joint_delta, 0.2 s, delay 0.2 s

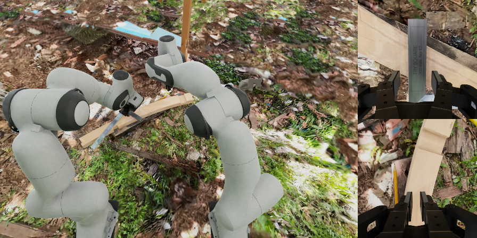R joints 30 39 -8 -80 6 119 30, 660 -5 217, 0 0 -100, -81 -59 0, 12. L joints 5 18 -14 -131 18 153 51, 544 212 137, 10 5 -99, -86 51 -6, 42. Camera -160 -46 1140, 55 -2 -84, 0 -100 2

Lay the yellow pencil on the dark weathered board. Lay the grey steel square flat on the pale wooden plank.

R500500500500500500500501 L518403472481429427554499
